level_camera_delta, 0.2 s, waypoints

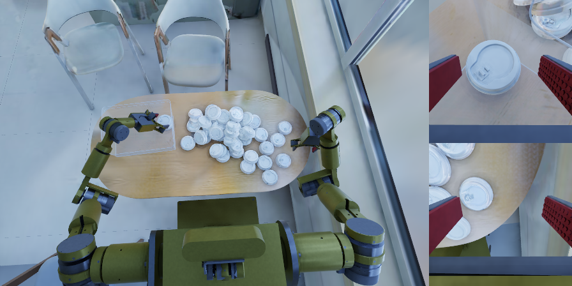R 416 1098 351, 0 100 -5, 100 -1 -9, 83. L -284 1157 533, 45 80 41, 68 -1 -73, 81. Camera 1234, -1 94 33, 100 1 0

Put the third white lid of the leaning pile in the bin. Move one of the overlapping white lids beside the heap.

R464507503493520502500 L491480460499500502502
